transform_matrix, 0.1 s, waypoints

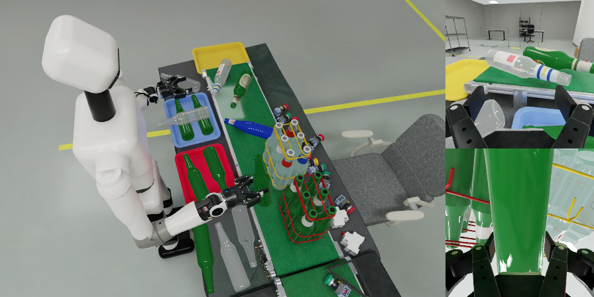R 493 -219 211, 99 14 10, -10 95 -29, 64. L 310 467 131, 98 20 -4, 20 -98 1, 88. Camera 227 -661 1215, 13 53 -84, 97 -23 0
right matrix: 0.132 -0.103 0.986 0.493 -0.276 0.952 0.136 -0.219 -0.952 -0.290 0.097 0.211; gripper: 0.064
left matrix: 0.040 0.202 0.979 0.310 0.023 -0.979 0.201 0.467 0.999 0.014 -0.044 0.131; gripper: 0.088

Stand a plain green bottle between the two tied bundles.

right matrix: 0.014 -0.041 0.999 0.512 -0.022 0.999 0.041 -0.229 -1.000 -0.022 0.013 0.191; gripper: 0.023
